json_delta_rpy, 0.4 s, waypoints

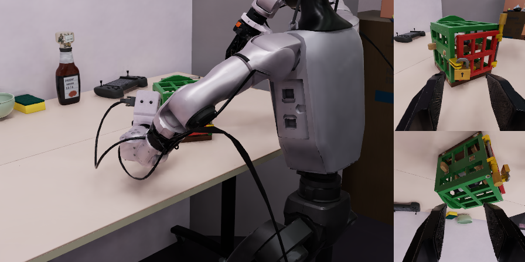R 271 -58 211, 45 27 -85, -49 87 1, 40. L 270 182 98, 50 -86 1, -86 -50 -1, 42. Camera -585 954 466, 66 -68 -32, -72 -69 0

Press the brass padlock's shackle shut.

{"right": {"position": {"x": 0.4, "y": -1.5, "z": -4.0}, "rotation": {"roll": -0.4, "pitch": 0.0, "yaw": -0.2}}, "left": {"position": {"x": 0.1, "y": -0.2, "z": 0.0}, "grip": 0.52}}
